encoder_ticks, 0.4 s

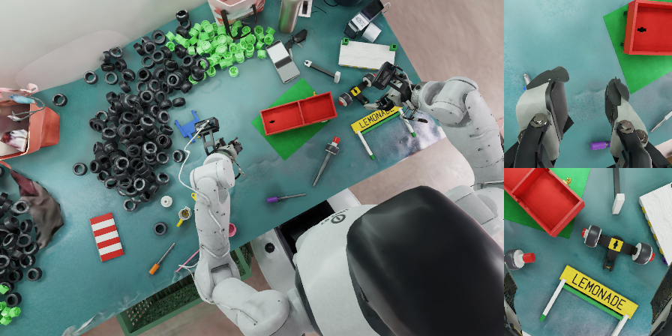R joints -107 -39 120 -127 -26 -16 71, 370 -340 259, 56 32 -76, 50 -87 1, 120. L joints 64 -68 -69 -109 49 22 -85, 442 132 200, 36 -35 -87, -20 -94 29, 30. Camera 296 130 1265, 4 -2 -100, -48 -88 0
835,1603,3410,608,1752,1866,2850,120,2772,1277,1268,812,2607,2296,1085,30

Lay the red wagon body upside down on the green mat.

815,1621,3416,608,1760,1875,2828,120,2692,1261,1414,851,2631,2386,1097,29
